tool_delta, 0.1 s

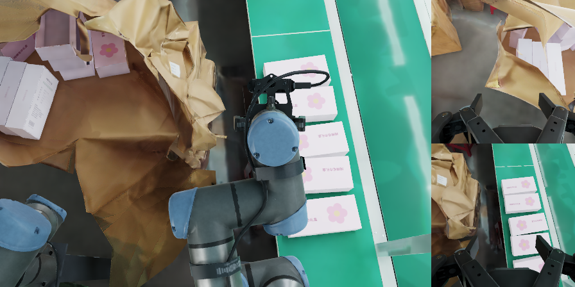R 75 800 324, 6 88 47, 100 -5 -4, 88. L -838 801 401, 2 87 49, 100 2 -7, 87. Camera 1228, -5 95 32, 100 6 0

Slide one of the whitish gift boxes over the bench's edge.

R527505511499496486500
